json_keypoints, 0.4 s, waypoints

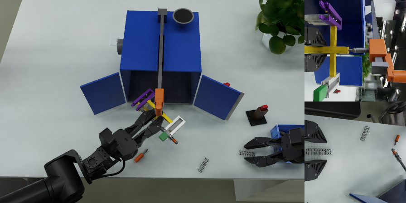R 405 -311 18, 9 69 -72, 99 -13 0, 36. L 492 -2 136, 70 -71 -7, -71 -70 -1, 14. Camera 159 4 871, 46 2 -89, 1 -100 -1
{"right": {"points": [393.9, -394.1, 104.1, 377.3, -307.4, 18.1, 433.0, -315.0, 18.1]}, "left": {"points": [407.4, 82.9, 144.4, 479.7, -14.0, 136.2, 504.0, 10.0, 136.7]}}

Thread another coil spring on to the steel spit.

{"right": {"points": [394.5, -393.8, 103.6, 395.5, -309.4, 17.6, 415.3, -312.1, 17.6]}, "left": {"points": [407.4, 82.9, 144.2, 484.7, -9.1, 136.3, 498.9, 5.0, 136.6]}}
